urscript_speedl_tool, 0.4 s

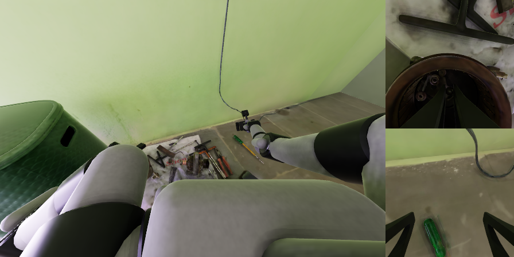R 401 596 627, 13 67 73, 98 -22 3, 89. L -332 662 326, 26 96 12, 89 -19 -41, 10. Base. Camera 750, 0 71 70, 100 0 0

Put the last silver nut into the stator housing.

speedl(in_tool([0.000, 0.000, 0.000, 0.00, 0.00, 0.00]), a=5) # right
rq_move(2) # right
speedl(in_tool([-0.002, -0.002, 0.017, 0.00, 0.00, 0.00]), a=5) # left
rq_move(194) # left
set_base([0.000, 0.000, 0.000])
